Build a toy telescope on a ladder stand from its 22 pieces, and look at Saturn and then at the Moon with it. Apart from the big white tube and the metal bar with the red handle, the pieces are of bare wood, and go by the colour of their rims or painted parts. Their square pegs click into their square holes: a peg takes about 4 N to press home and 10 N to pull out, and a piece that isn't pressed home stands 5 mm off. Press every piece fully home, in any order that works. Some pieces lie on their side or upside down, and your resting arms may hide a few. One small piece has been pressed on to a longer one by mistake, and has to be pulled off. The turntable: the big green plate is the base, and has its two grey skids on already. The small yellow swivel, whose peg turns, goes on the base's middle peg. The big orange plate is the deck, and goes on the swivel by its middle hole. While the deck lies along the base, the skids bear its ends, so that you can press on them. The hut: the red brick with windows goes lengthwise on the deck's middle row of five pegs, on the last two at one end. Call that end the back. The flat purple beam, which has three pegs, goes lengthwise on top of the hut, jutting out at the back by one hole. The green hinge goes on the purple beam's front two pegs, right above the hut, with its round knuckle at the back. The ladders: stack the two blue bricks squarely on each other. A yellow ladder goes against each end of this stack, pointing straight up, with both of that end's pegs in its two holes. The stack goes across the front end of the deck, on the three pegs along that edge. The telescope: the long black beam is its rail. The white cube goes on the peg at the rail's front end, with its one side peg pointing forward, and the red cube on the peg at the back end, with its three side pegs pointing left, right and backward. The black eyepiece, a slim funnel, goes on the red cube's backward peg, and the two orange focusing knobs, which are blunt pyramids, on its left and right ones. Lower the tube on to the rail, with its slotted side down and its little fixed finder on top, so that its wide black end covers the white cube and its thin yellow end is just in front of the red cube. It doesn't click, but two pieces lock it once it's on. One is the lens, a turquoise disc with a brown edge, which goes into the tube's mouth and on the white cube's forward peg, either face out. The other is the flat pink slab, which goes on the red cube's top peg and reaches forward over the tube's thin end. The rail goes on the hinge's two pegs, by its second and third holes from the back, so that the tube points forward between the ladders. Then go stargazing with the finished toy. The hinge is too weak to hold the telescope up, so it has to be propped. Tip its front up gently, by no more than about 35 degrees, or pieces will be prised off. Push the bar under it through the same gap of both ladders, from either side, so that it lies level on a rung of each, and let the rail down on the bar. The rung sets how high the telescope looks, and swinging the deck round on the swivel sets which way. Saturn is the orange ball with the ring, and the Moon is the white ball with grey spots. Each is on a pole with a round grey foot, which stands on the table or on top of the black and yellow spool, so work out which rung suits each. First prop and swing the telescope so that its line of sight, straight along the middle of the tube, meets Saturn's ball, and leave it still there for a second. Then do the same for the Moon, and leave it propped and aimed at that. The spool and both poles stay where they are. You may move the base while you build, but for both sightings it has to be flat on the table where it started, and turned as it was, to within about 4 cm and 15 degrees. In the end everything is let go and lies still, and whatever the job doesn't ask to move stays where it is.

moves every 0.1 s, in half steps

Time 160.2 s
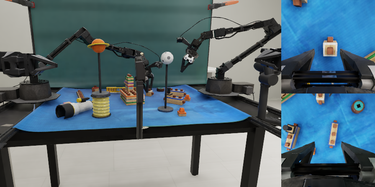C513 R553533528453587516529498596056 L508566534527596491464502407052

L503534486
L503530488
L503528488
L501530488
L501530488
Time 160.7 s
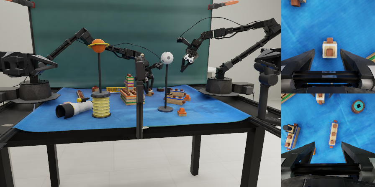C513 R553533528453587516529498596056 L509568534527596491463501407052

L501522490
L502512494
L502506498
hold
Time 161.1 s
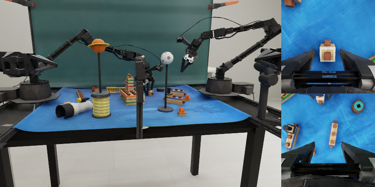C513 R553533528453587516529498596056 L509570533525596490463501407052

hold
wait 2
L500500502500500500468
L500498500500500500468
L498500500500500500480
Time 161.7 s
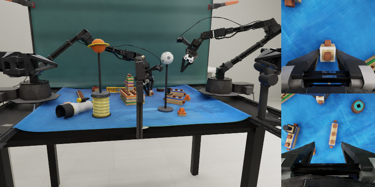C513 R553533528453587516529498596056 L509570533526596491463501407031

L500500500500500500490
L498500500500500500490
L498500502500500500490
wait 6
L500480500
L500456500
L491430516502504500490
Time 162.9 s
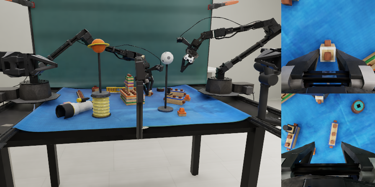C513 R553533528453587516529498596056 L508569532523597489462498407031

L486402535504508496490
L464392562504512494490
L445394585504514494490
L432410574504516496490
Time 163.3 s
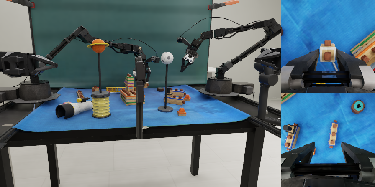C513 R553533528453587516529498596056 L501557540522597487454499411031

L429424552506516496490
L436438526504516498490
L435448508502520498490
L426458502502522500490
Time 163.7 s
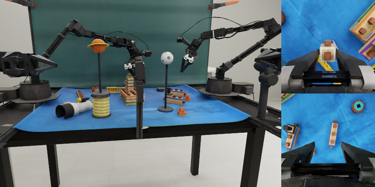C513 R553533528453587516529498596056 L489549545520597486443500418031

L436462502502516498490
L434466498502514498490
L428470492502516498490
L440474493502512498490
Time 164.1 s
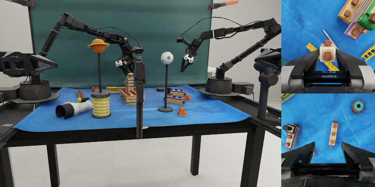C513 R553533528453587516529498596056 L477545544519597485435501424031

L439478487500512498490
L429482482500516500490
L435484482500514500490
L435486478500514498490
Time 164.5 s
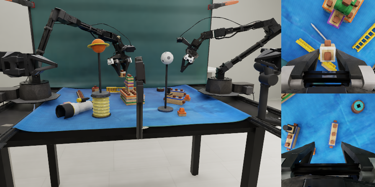C513 R553533528453587516529498596056 L466542540517597483428501431031

L429492472500516498490
L432494470500514498490
L432500466500514500490
L430504460498514500490
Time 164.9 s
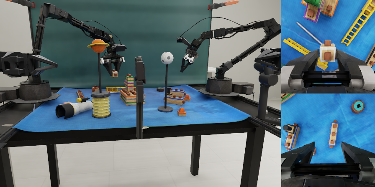C513 R553533528453587516529498596056 L455542534517597482421502438031

L430506458498514500490
L430510456498514500490
L433514452498514500490
L435516450498514502490
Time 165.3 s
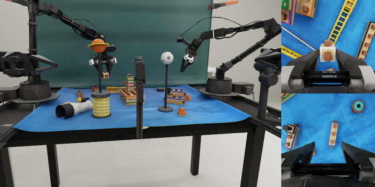C513 R553533528453587516529498596056 L443543526516597480416503446031

L439520447498514502490
L439524443496514502490
L441526443496512502490
L447530439496510502490
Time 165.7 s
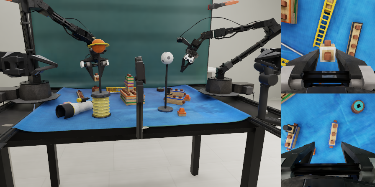C513 R553533528453587516529498596056 L433545517515597479412503453031

L452534433496510502490
L458536432496512502490
L462540430496512502490
L465540438496510504490
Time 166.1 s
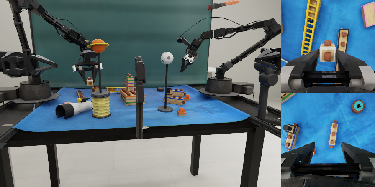C513 R553533528453587516529498596056 L426550507515596478410504458031

L469538444496508504490
L475534453496508504490
L482524467496506504490
L485526477496506504490
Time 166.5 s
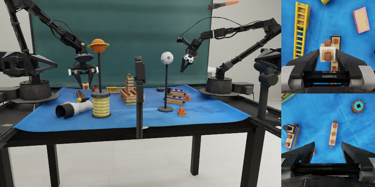C513 R553533528453587516529498596056 L423554501515596478408505460031

L485528479496504504490
L485530481496504506490
L485526481496504506490
L485526481496504506490
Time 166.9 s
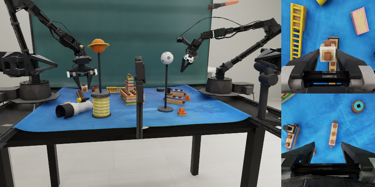C513 R553533528453587516529498596056 L422556499515596478408505461031

L487528481496502506490
L487528481496504506490
L487524483496504506490
L487520485494502508490
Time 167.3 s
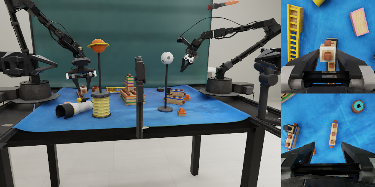C513 R553533528453587516529498596056 L421558498515596478408506462031

L491518487494502508490
L491516489496502508490
L491516487496502508490
L489516489496502508490
L489514489494502508490
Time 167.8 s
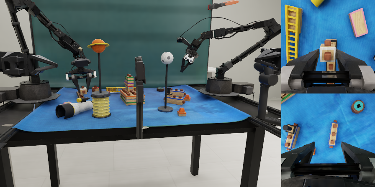C513 R553533528453587516529498596056 L420559497514596478408505462031

L492512492496502506490
L494506496
L496504498
hold
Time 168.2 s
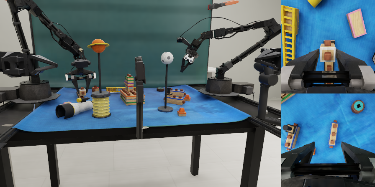C513 R553533528453587516529498596056 L420560497512596476407503462031

hold
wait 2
L496504498
L494510496500500504490
L496508498
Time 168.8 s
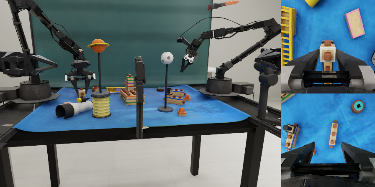C513 R553533528453587516529498596056 L419561496511596476407501463031

L500506498
L500508500
L502508500
L500508500
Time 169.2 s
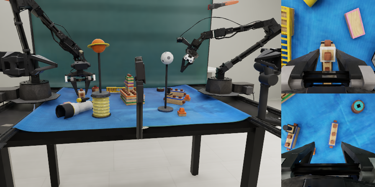C513 R553533528453587516529498596056 L419563496510597476407500463031

L502506500
L502506500
L502506500
L502504500
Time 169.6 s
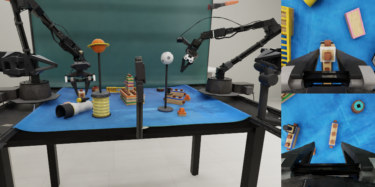C513 R553533528453587516529498596056 L419563496510597476407500463031

L502504500
L502504500
L502504500
L502504502
L502504500
L502504500
L500504500
L500504500
L500504500
L500504500
L500504502
L502504502
L502504502
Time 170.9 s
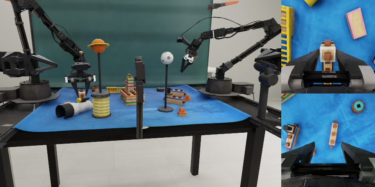C513 R553533528453587516529498596056 L419564496510596476407500463031

L502500504
L504498504
L504498504
L504498504
L504498504
L504496504
L504496504
L504498504
L506498502
L506496502
L504498502
hold
